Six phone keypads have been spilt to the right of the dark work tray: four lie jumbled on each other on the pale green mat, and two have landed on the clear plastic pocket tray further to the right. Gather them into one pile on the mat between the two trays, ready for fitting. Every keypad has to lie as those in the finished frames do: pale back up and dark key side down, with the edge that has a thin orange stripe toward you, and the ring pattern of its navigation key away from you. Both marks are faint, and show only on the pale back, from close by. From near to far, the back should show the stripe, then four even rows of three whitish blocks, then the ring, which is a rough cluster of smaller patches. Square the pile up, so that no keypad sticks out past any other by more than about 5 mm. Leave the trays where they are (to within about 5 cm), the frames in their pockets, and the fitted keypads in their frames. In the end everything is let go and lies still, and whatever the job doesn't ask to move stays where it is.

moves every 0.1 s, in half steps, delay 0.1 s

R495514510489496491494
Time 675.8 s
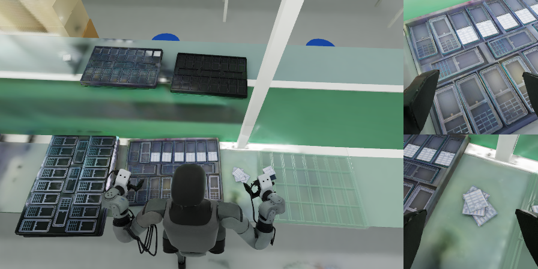C560 R559749335463553576592507539082e560745277 L425754345529562573593500464082e423749282

R492528523479492484494
R485552539461486471488
R482568548449484464491
R482580552442484459488e553430610
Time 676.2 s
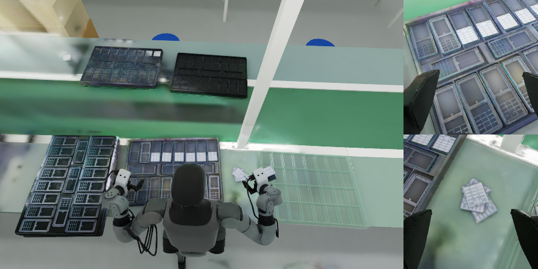C560 R557753340465568565589502546071e565741283 L425754345529562573593500464082e423749282

R484588548438486457492
R481596542434484459492
R485600537432486458500
R488604527430488458500
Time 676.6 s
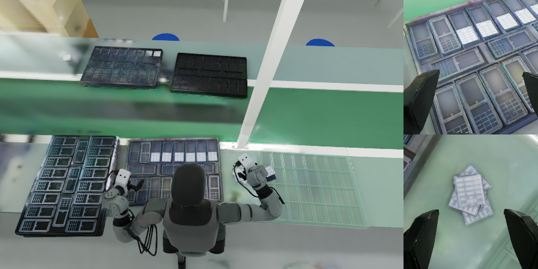C560 R553763353480591537582494557059e570729307 L425754345529562573593500464082e423749282

R495606516430490456500
R507586509445492462500
R519558508461494467500
R521526506482498481500
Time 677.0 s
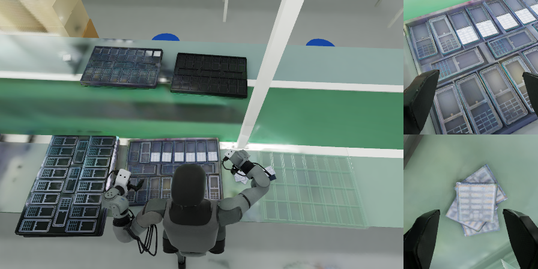C560 R549777359500600502575499566058e561723329 L425754345529562573593500464082e423749282

R513506509495500490500
R505494512
R501490514
R499488514506500499500
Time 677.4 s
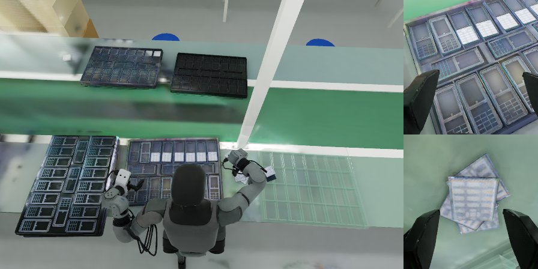C560 R551780359506600495575499567058e558724332 L425754345529562573593500464082e423749282

R497486516506498499500
R499490512
R501492508
hold
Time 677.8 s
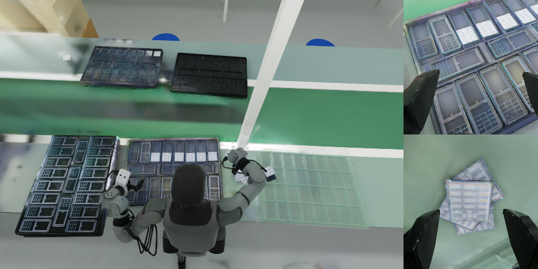C560 R551779360506600497574498567058e558723332 L425754345529562573593500464082e423749282

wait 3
R498514502504498502500
R496528502508498503500
R494534502508498503500
R491530507508496503500
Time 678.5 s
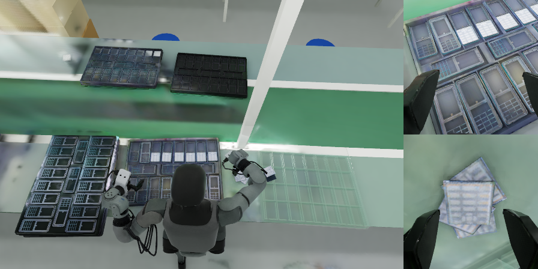C560 R551782359505600498575497567058e558725331 L425754345529562573593500464082e423749282

R493522507506496501500
R498518504
R500510502
R498506500
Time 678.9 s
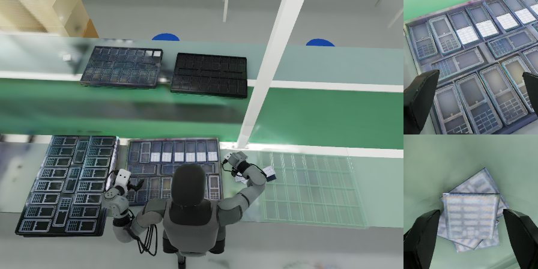C560 R551785360504600501574496568058e558728330 L425754345529562573593500464082e423749282

hold
hold
hold
hold
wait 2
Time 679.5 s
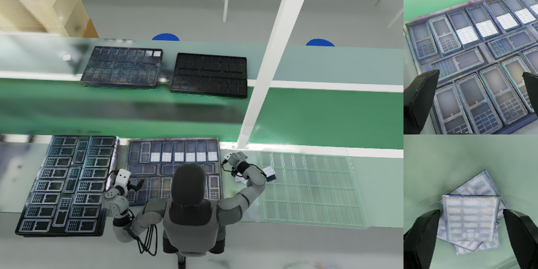C560 R550786360504600501573496568058e558729330 L425754345529562573593500464082e423749282

hold
hold
R500502500
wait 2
R502502500500500500479
R502502500500500500479
R502500500500500500488
R502500500500500500491
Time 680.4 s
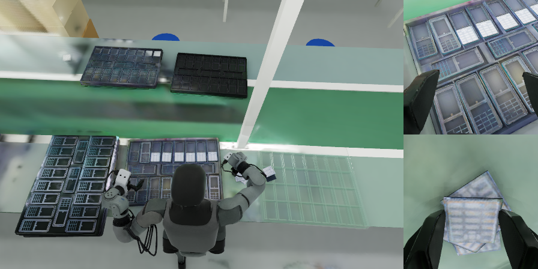C560 R550786360504600501573496568046e558729330 L425754345529562573593500464082e423749282

R502500500500500500491
R502500500500500500491
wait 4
R500480498498494500490
R498460494498486500490
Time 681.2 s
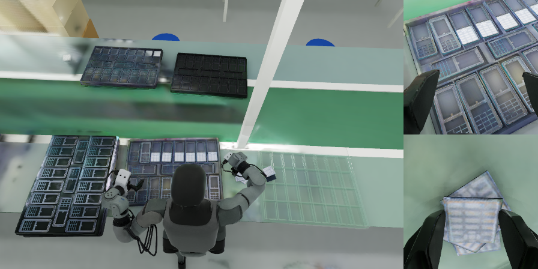C560 R551786360504600502573496568046e559728330 L425754345529562573593500464082e423749282

R493460485498458500490
R488476475496436500490
R488488471494420501490
R484494471492414501490
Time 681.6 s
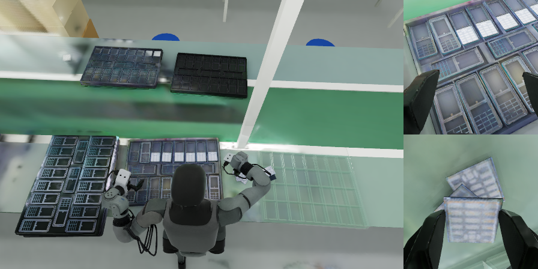C560 R552780358504600502555496584046e563722327 L425754345529562573593500464082e423749282

R486494471494414501490
R484496471494412502490
R486498471494414502490
R484498473494412502490
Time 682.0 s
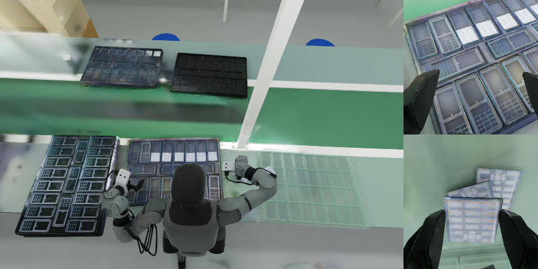C560 R552778354503600501508499600046e567716322 L425754345529562573593500464082e423749282

R486500473494412501490
R487502469492414501490
R487504467492414501490
R489504469492414501490
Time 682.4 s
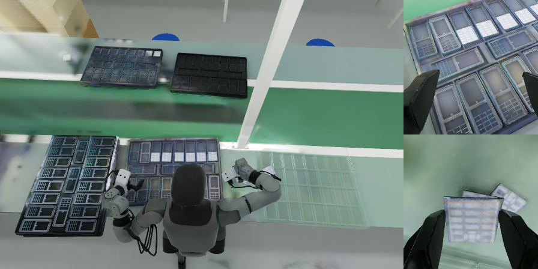C560 R551778352503600500459501591046e569713318 L425754345529562573593500464082e423749282

R489506469494414501490
R491506469494416501490
R493506468494416501490
R493508468492416501490
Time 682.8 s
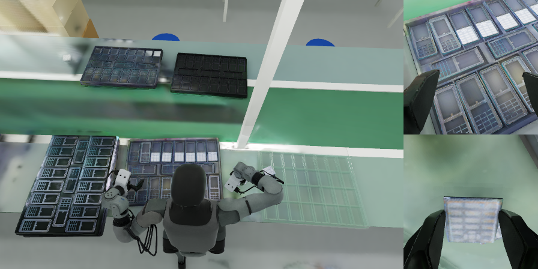C560 R550778348503600498419504559046e570711315 L425754345529562573593500464082e423749282

R493508468492418501490
R496508470492422501490
R494506476494438501490
R495504482496454500490
